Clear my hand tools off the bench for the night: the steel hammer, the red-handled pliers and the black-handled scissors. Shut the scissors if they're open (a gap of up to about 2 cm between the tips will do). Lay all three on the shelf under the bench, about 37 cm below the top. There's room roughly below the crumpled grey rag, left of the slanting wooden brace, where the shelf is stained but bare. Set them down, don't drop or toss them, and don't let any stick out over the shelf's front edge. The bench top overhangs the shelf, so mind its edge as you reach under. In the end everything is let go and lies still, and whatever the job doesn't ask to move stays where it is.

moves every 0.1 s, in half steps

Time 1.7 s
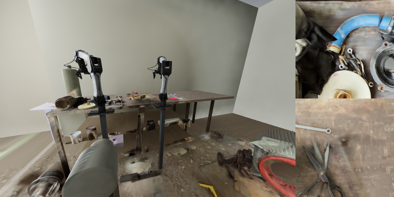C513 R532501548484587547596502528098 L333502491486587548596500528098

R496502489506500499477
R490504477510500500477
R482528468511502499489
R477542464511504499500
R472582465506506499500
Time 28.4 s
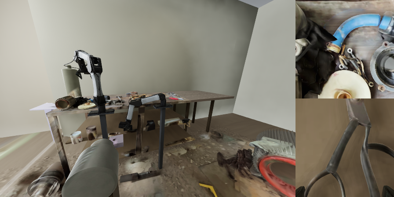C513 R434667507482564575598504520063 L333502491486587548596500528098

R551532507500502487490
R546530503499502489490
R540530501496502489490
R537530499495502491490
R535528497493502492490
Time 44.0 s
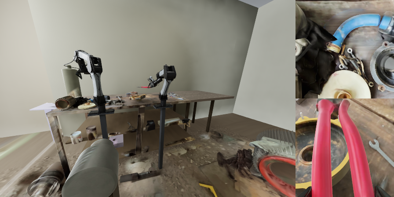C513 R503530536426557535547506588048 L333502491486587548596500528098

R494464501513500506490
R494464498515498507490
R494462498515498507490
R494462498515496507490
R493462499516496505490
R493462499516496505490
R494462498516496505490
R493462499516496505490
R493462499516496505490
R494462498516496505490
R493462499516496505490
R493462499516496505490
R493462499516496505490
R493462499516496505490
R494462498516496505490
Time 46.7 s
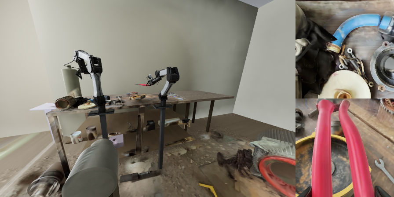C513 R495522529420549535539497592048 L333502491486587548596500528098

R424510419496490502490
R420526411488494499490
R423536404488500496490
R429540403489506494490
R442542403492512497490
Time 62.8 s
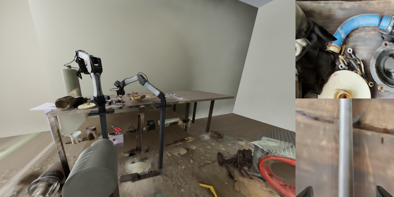C513 R402562548467571562587498549050 L333502491486587548596500528098

R495504503
R495502503
R495502503
R495502503
R495502503
R495502503
R495502503
R495502503
R495502503
R495502503
R498504503
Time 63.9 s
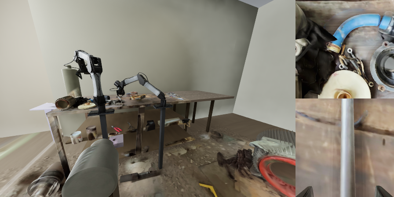C513 R401561548466571562587499549050 L333502491486587548596500528098

R499508502
R500508503
R500508503
R500508503
R499516504
R498522509
R500536513498502499500
R500544516
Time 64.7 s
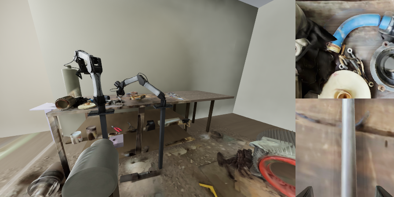C513 R400563549465570562587500549050 L333502491486587548596500528098

R502550514
R503552510
R505552504
R508556499498500493500
R514560498496500492500
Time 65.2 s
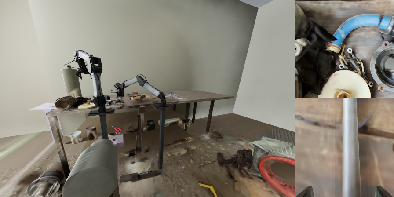C513 R399567551464569563587502549050 L333502491486587548596500528098

R515560497497500490500
R515556497497500490500
R515548497496502492500
R515542497496502492500
R515536497498502493500
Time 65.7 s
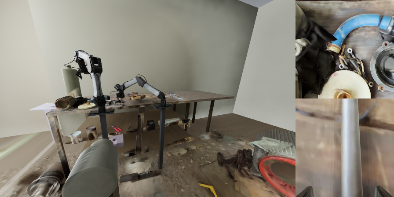C513 R399572551464569562587501549050 L333502491486587548596500528098

R515534497498502493500
R515532497498502493500
R515530497498502493500
R515530497498502493500
R515530497498502493500
R515530497498502493500
R515530497498502493500
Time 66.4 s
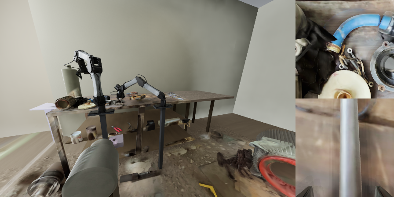C513 R399573551465570562587501549050 L333502491486587548596500528098

R511524499498502493500
R507516501
R504508501
R504506501
R504506501
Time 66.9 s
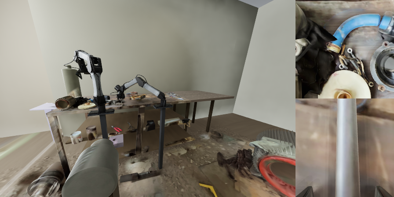C513 R400575551466571562587500548050 L333502491486587548596500528098

R504506501
R504506501
R504506501
R504506501
R504504501
R504504501
R504504501
R504504501
R504504501
R503504502
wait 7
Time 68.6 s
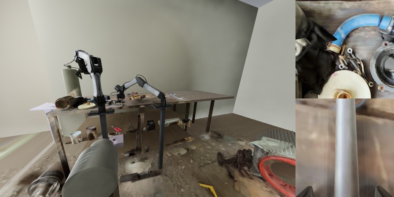C513 R400575551466571562588499548050 L333502491486587548596500528098

R502504501500500500460
R502504501500500500460
R503504500500500500469
R501506498500498500482
R501504498500498500482
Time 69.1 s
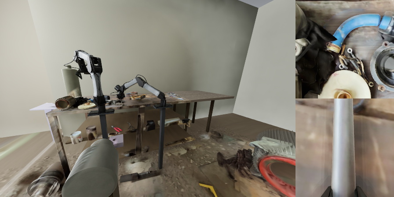C513 R400575551467571562588499548018 L333502491486587548596500528098

R501506498500498500483
R500486500
R498468499500498503490
R498438499
R496408499502498507490
R495368496503498512490
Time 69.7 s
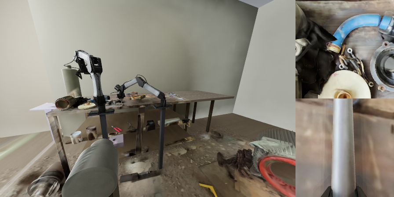C513 R402575550469572562588496548018 L333502491486587548596500528098

R494332495505498519490
R496310489508498522490
R496292486510496526490
R486300486512496530490
R480306487515496532490
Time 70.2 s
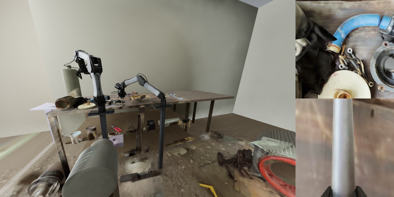C513 R408570547477579557586490549018 L333502491486587548596500528098

R474316495518496535490
R476324501518498535490
R476332501520500533490
R478340503518500532490
R478344503518500532490
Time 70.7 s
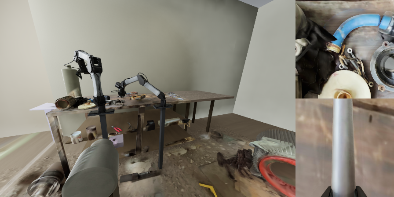C513 R408567547476579557586491550018 L333502491486587548596500528098

R478342503518500532490
R478342503518500532490
R478342503518500532490
R478342503518500532490
R478342503518500532490
R480348502518500529490
R486364499516500525490
R490392500512500520490
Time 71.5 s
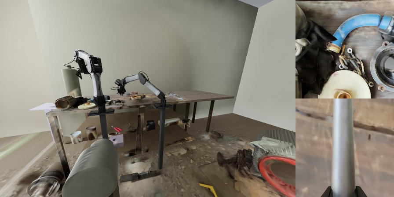C513 R406557547469574560586496550018 L333502491486587548596500528098

R494420501509500515490
R497434500506500512490
R496434499506500512490
R497434500506500512490
R497434500506500512490
R496434499506500512490
R496434499506500512490
R497434500506502512490
R497434500506502512490
R497434500506500512490
R497434500507500513490
R497434500506500512490
R497434500507500511490
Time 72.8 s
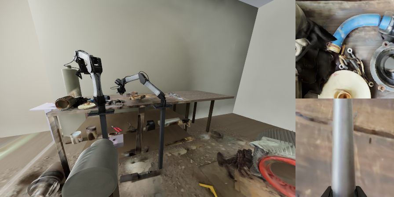C513 R405556547468573560586496550018 L333502491486587548596500528098

R498434499507502511490
R497432500506502512490
R497432500506502512490
R496432499506500512490
R496432499507502513490
R494432501507502513490
R505368491511500521490
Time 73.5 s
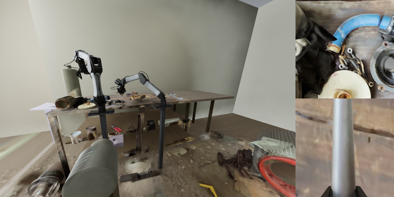C513 R406556547469574560586495550018 L333502491486587548596500528098

R513306480515498532490
R526286457518492535490
R534288440521488535490
R551324410523482529490
R564370387524478521490
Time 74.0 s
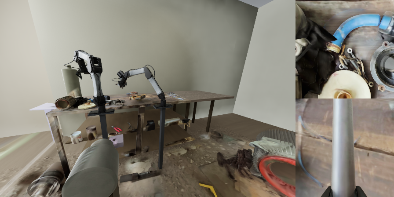C513 R411528537453561564583505556018 L333502491486587548596500528098

R577416370520476513490
R581436365519476512490
R587446370516478512490
R591450375513482516490
R593464379512484514490
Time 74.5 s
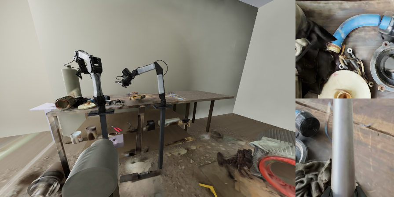C513 R427523507439553559570501571018 L333502491486587548596500528098

R590480383509486515490
R587498383506486512490
R586510384503488510490
R585518386502488507490
R586524387502490507490
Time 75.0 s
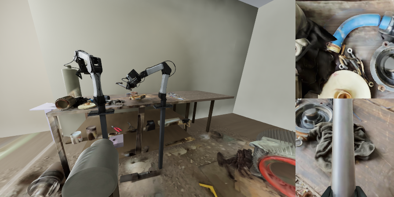C513 R445528479430551549556498583018 L333502491486587548596500528098

R588528391503490510490
R589532394501490511490
R586534400500492513490
R583536405499494514490
R575550411498498516490
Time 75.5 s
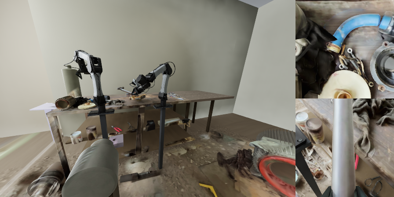C513 R462537454423552537541495591018 L333502491486587548596500528098

R566570417498500516490
R553602430500504510490
R543620442501506508490
R526630464499510507490
R516636480499510507490
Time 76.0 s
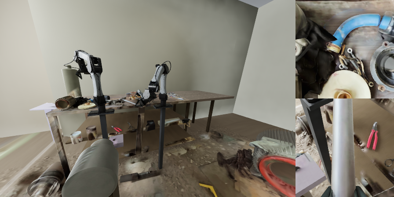C513 R473559434421553530535499594018 L333502491486587548596500528098

R506642505503514502490
R502650520507516498490
R495650542508518496490
R487650558508520496490
R473640583510526497490
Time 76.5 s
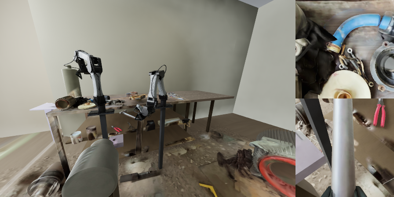C513 R471594432425558532542504590018 L333502491486587548596500528098

R467636604515530497490
R454620614517534498490
R440608611514534501490
R425590611514534501490
R418582616517534498490
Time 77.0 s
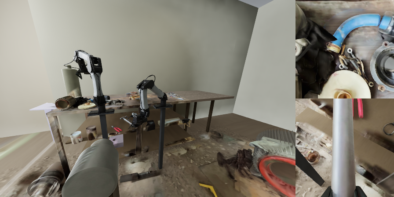C513 R457619450435559549563505578018 L333502491486587548596500528098

R416572622518532496490
R415566621518530496490
R418560626517528495490
R420556628515528494490
R426552635513526493490
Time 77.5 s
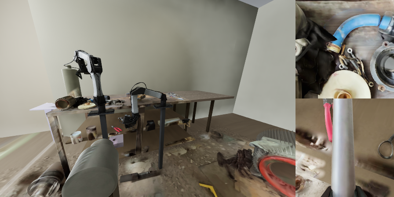C513 R436633473447558562578505562018 L333502491486587548596500528098

R432550638515524491490
R446552636513520490490
R456552631513516490490
R469552613511512489490
R476550598510508490490
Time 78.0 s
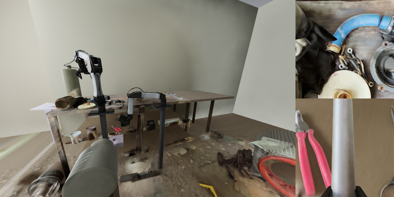C513 R422643497457556570586503551018 L333502491486587548596500528098

R484548569509504492490
R492544549508500493490
R501530528505500494490
R506518518505500494490
R504506514
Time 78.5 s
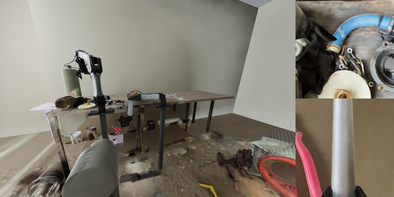C513 R420649503458557571586500551018 L333502491486587548596500528098

R503504515504504498490
R506504515504504498490
R508506516504504498490
R510506516504504498490
R510506516504504498490
R510506516504504498490
R510506516504504498490
R510506516504506498490
R510506516504506498490
R510506516506506499490
R510506516506506499490
R512506517506506499490
R510506516506506499490
R510504516506506499490
R510504516506506499490
R509504517506506499490
R509504517506506499490
R510504516506506499490
R509504517506506499490
R510504516506506499490
R509504517506506499490
R509504517506506499490
R512516517502508497490
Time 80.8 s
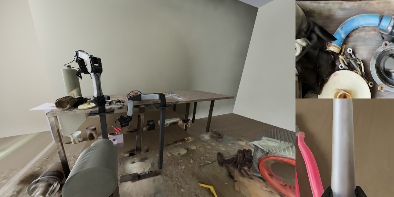C513 R419649503457557570585500552018 L333502491486587548596500528098

R514526518501510496490
R517540521497512495490
R521550522494514495490
R521554522492514497490
R520554520494514498490
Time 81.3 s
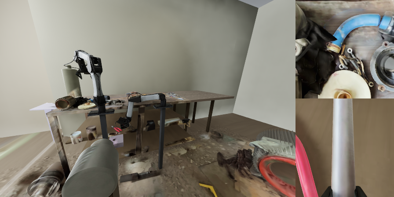C513 R420657504463562569587498549018 L333502491486587548596500528098

R516552518497512500490
R514550518499512502490
R514546518500510500490
R516542518500510500490
R515534520503508500490
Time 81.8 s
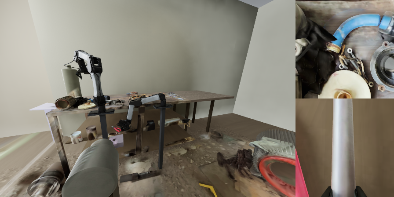C513 R421666504464564568588499547018 L333502491486587548596500528098

R514528518504508501490
R514518518504508501490
R516512518504508498490
R519510518504508498490
R518510519504508498490
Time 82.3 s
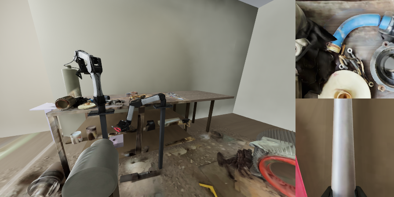C513 R421667504464564568588500547018 L333502491486587548596500528098

R518508519504508498490
R518508519504508498490
R518508519504506498490
R516508518504506498490
R518508519504506498490
R518508519504508498490
R518508519504508498490
R518508519504506498490
R518508519504506498490
R518508519505506497490
R518508519504506498490
R518508519504506498490
R518508519504508498490
R518508519504506498490
R518508519504506498490
R518508519505506497490
R518508519504508498490
R518508519504506498490
R518508519504506498490
R518508519505506497490
R518508519504506498490
R518512519504508498490
R518518519504508498490
R518522519504506498490
R522526517505506497490
R526526518505506497490
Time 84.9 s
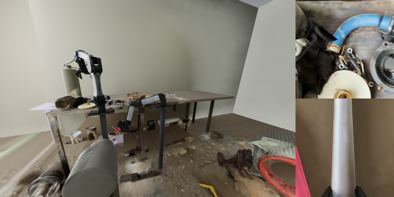C513 R419668504463563568589501546018 L333502491486587548596500528098

R528524517504506495490
R530524516503506492490
R530524516502506494490
R530522516502506494490
R530524516502506494490
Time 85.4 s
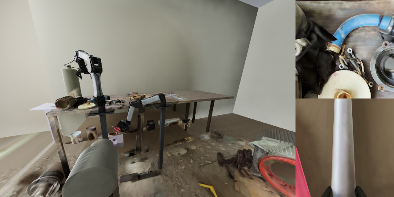C513 R419668504463563569589501546018 L333502491486587548596500528098

R530524516502506494490
R530522516502506494490
R530522516502506494490
R530522516502506494490
R530524516502506494490
R530524516502506494490
R530522514502504494490
R530522514502504494490
R532522515502504494490
R530524514502504494490
R530522514502504494490
R530522514502504494490
R532522515502504494490
R530522514502504494490
R532524515502504494490
R530524514502504494490
R532522515502504494490
R530524514502504494490
R532522515502504494490
R530522514502504494516
